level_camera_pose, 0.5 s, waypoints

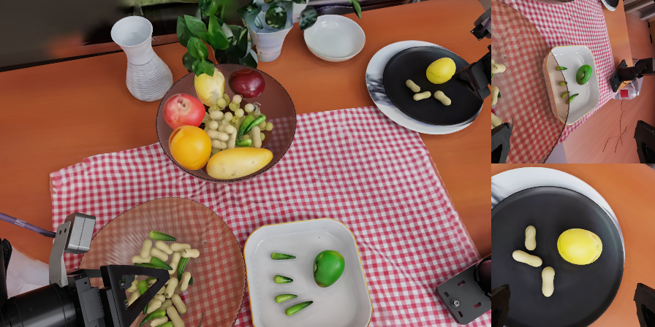R 448 569 480, -22 79 57, 78 -21 59, 89. L -132 481 64, 72 56 41, 64 -77 -9, 89. Camera 698, 0 91 42, 100 0 0
R612642370478579557578479559089 L467620266572556541564423491089

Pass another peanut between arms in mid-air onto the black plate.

R612642370478578558578479559090
